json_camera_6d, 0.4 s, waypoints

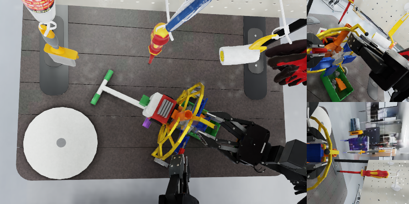R 114 50 668, -91 -42 4, 42 -89 19, 36. L 57 132 692, 5 -87 49, 51 45 73, 11. Camera 856, 19 -11 -98
{"right": {"position": [0.114, 0.050, 0.668], "rotation": [0.041, -0.186, -0.982, 0.423, -0.887, 0.186], "gripper": 0.036}, "left": {"position": [0.057, 0.132, 0.692], "rotation": [0.856, -0.218, -0.468, 0.514, 0.447, 0.732], "gripper": 0.011}}

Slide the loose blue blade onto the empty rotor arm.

{"right": {"position": [0.112, 0.051, 0.679], "rotation": [0.037, -0.194, -0.980, 0.435, -0.880, 0.191], "gripper": 0.024}, "left": {"position": [0.058, 0.132, 0.693], "rotation": [0.858, -0.216, -0.466, 0.512, 0.446, 0.734], "gripper": 0.000}}
